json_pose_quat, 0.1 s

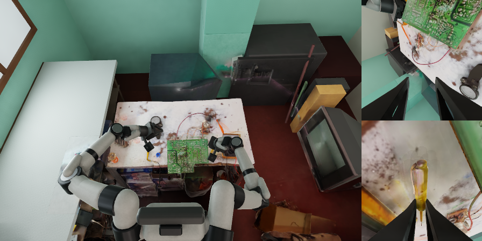R 475 -221 30, 23 12 -96, 41 88 21, 13. L 476 100 235, 29 -72 -63, -7 64 -76, 37. Camera -83 -45 1239, 53 2 -85, 0 -100 -3
{"right": {"position": [0.475, -0.221, 0.030], "rotation": [0.100, 0.223, 0.966, 0.088], "gripper": 0.013}, "left": {"position": [0.476, 0.100, 0.235], "rotation": [0.120, -0.095, 0.898, -0.412], "gripper": 0.037}}

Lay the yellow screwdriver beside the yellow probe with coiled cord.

{"right": {"position": [0.478, -0.224, 0.071], "rotation": [0.110, 0.218, 0.966, 0.083], "gripper": 0.000}, "left": {"position": [0.475, 0.100, 0.235], "rotation": [0.121, -0.096, 0.898, -0.411], "gripper": 0.039}}
